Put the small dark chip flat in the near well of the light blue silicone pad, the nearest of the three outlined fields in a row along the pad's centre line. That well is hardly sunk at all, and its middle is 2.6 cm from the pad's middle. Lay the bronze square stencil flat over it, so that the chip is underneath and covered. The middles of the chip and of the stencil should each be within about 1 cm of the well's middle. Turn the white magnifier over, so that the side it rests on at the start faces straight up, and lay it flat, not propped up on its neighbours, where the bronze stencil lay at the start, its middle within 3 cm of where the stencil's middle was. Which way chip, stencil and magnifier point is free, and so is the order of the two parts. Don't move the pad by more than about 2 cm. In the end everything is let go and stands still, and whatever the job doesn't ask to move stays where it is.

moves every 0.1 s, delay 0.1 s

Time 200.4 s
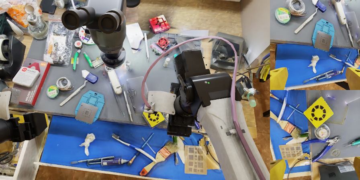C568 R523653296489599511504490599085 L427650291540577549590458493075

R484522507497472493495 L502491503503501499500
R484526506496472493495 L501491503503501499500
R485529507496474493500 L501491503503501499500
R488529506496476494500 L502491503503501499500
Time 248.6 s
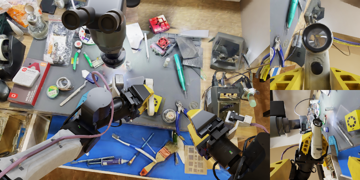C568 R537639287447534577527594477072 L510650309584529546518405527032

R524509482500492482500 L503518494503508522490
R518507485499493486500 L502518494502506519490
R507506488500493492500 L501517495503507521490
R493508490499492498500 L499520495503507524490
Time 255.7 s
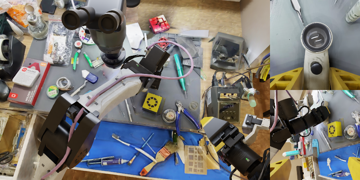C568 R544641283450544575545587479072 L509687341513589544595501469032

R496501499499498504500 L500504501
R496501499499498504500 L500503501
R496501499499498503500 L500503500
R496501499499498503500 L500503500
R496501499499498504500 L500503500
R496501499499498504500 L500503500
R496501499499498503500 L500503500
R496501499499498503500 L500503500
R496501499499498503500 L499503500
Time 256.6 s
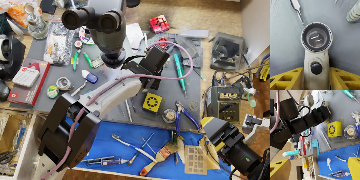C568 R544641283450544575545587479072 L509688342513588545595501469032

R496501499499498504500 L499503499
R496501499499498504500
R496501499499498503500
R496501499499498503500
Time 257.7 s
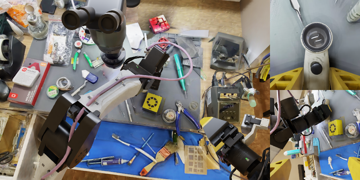C568 R543641283448543573543588479072 L509688342514588545595501469032

hold
hold
hold
hold
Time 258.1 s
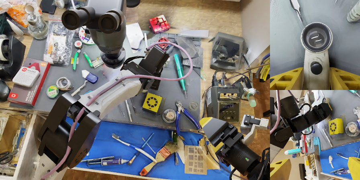C568 R543641283447543573542588479072 L509688342514588545595501469032

L499501499500500500525
L499501499500500500525
L499500499500500500518
L500498501
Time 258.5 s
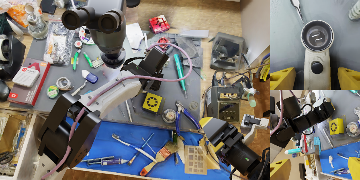C568 R543641283447543573543588479072 L509689341513588545595501469055

L500498500
L500498500
L500498500
L500498500
L500498500
L500498500
L500498500
L500498500
L500498500
L500498500
L500498500
L500498500
L500498500
hold
L500498500
hold
L500498500
hold
hold
L500498500
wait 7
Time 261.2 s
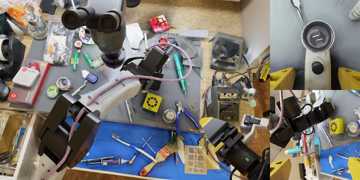C568 R543641283447543573543588479072 L509689341513588545595501469055

L501495500
L501492500
L501487499
L502481500
L503476500
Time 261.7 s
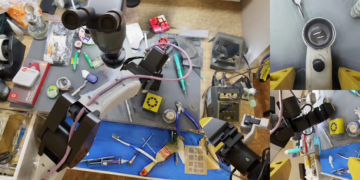C568 R543641283447543573543588479072 L508689341512589543595502469055

L504470499502500498500
L505464497503500497500
L507461494503500497500
L509460490503500497500
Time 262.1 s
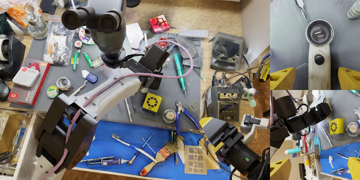C568 R543641283447543573543588479072 L507683340512590543595502469055

L510460486502500498500
L511462483
L512463481
L509472486
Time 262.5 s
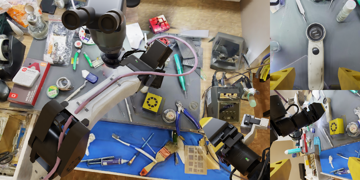C568 R543641283447543573543588479072 L509673336512589543595502469055

L506480491502498498500
L504487496502498498500
L504491498502499498500
L504490499502499498500
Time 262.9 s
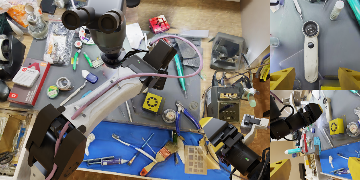C568 R543641283447543573543588479072 L510671334512590543595502469055

L504490499502499498500
L505490498503499498500
L506490499503499497500
L506490499503499497500
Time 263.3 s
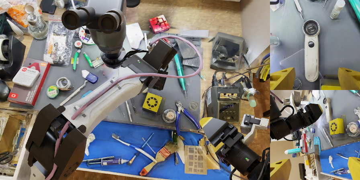C568 R543641283447543573543588479072 L510671334512590543595502469055

L505490500503499497500
L505490500503499497500
L505490500503499497500
L506490499503499497500
L506490499503499497500
L505491500503499498500
L505493500
L505494500
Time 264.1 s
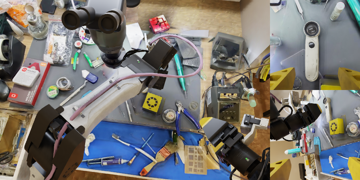C568 R543641283447543573543588479072 L510670334512589543595502470055

L505494499
L505495499
L505494499
L505495499
L505495499
L505494499
L505495499
L505495499
L505495499
L505495499
L505495499
L505495499
L503496500
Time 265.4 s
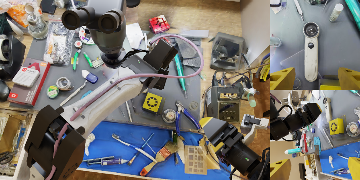C568 R543641283447543573543588479072 L511669334513589545595502470055

hold
hold
hold
hold
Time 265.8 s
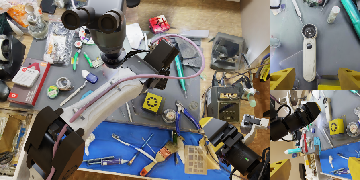C568 R543641283447543573543588479072 L511668334513588545595501470055

hold
hold
hold
hold
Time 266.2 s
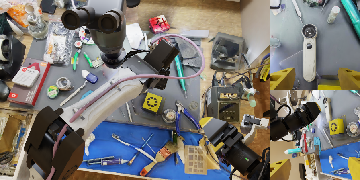C568 R543641283447543573543588479072 L511668334513588545595501470055

done
